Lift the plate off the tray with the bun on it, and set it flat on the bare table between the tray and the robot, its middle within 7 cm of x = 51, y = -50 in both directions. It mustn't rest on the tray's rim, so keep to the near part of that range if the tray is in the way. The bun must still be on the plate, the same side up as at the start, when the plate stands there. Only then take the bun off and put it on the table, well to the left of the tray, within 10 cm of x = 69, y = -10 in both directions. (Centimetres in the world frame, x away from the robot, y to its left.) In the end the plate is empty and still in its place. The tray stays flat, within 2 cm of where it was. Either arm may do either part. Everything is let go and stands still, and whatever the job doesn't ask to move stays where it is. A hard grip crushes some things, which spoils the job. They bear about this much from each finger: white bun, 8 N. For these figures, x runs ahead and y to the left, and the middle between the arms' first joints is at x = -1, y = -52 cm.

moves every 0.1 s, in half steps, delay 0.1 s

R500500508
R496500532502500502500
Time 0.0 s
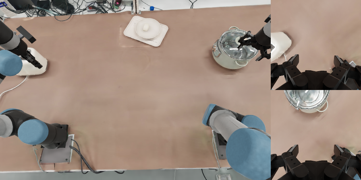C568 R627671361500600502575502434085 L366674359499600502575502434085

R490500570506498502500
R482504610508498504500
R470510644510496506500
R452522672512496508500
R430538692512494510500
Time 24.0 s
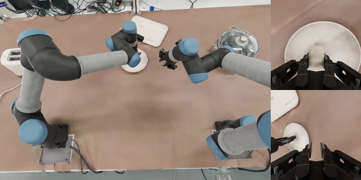C568 R532710376473592529561540432022 L484746412499600500584501445030

L502448502
L504474504
L502492502
L502492502
L502494502
L502494502
L502496502
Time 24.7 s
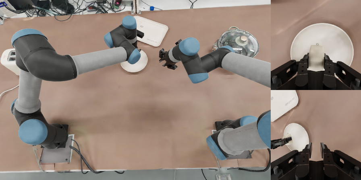C568 R532710376473592529561540432022 L485739412499600500584501445030

hold
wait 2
L476502516
L414508558
L324520606
L238530636
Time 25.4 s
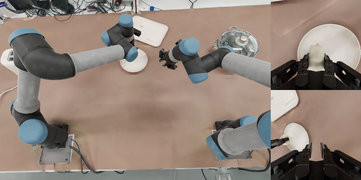C568 R532710376473592529561540432022 L476740418499600500583501445030

L308522590
L282524580
L252526568
L278524558
L302518534
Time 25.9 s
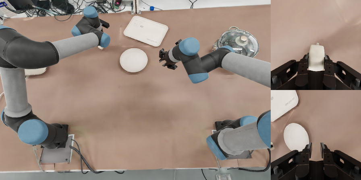C568 R532710376473592529561540432022 L422746440499600500584501445030

L326518518
L320518516
L418508504
L480502500
hold
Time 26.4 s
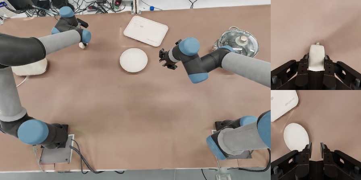C568 R532710376473592529561540432022 L391748444499600500584501445030

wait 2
L500504498
L500506498
L500508498
L500510498
L500510498
L500512498
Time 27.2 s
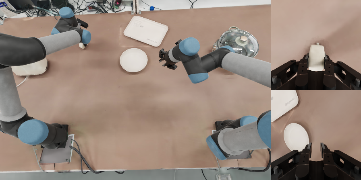C568 R532710376473592529561540432022 L391749444500600501584501445030

L500512498
L500514496
L500514496
L500514496
L500514498
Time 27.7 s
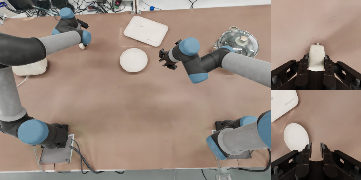C568 R532710376473592529561540432022 L391750444500600501584501445030

L500514498
L500514496
L502514496
L500512496
L502510498
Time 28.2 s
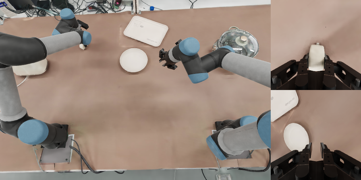C568 R532710376473592529561540432022 L391751444500600501584501445030

L500508498
L500508498
L500508498
L502508498
L500504498
L500502500
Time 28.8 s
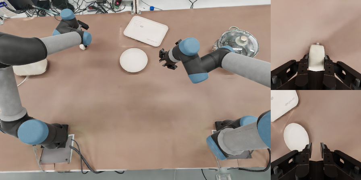C568 R532710376473592529561540432022 L391752443500600500584501445030

hold
L500502500500500500529
L500500500500500500529
L500500500500500500528
L500500500500500500514
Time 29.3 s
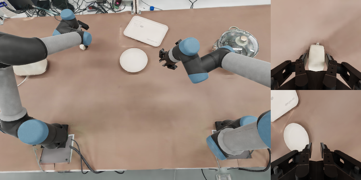C568 R532710376473592529561540432022 L391753443500600500584500445052

hold
hold
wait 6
L500474500
L500450500
L502412500
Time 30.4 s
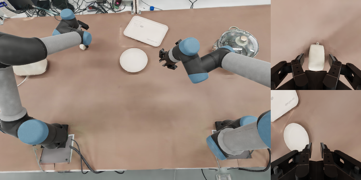C568 R532710376473592529561540432022 L391751443499600500584500445059

L502392502
L502386504
L502394504
L502434502
L500466502
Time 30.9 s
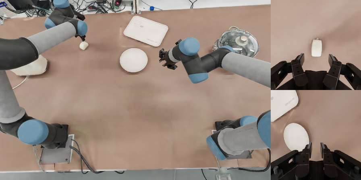C568 R532710376473592529561540432022 L391730443499600500584500445059

L500492502
L500492502
L500494500
L500494500
L500494500
L500496500
hold
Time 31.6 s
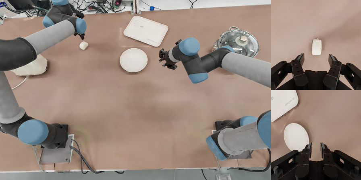C568 R532710376473592529561540432022 L391728443500600500584500445059

hold
hold
hold
hold
hold
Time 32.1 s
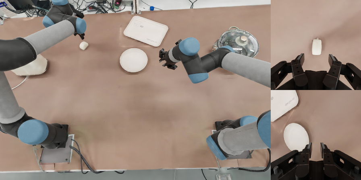C568 R532710376473592529561540432022 L391727443500600500584501445059

hold
hold
hold
hold
hold
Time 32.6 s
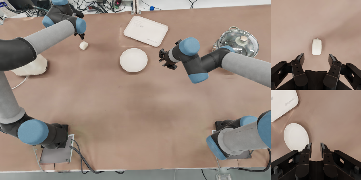C568 R532710376473592529561540432022 L391727443500600500584501445059

hold
hold
hold
hold
hold
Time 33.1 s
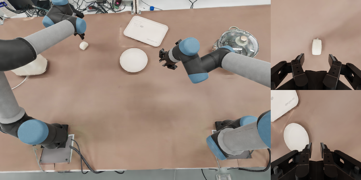C568 R532710376473592529561540432022 L391727443500600500584501445059

done
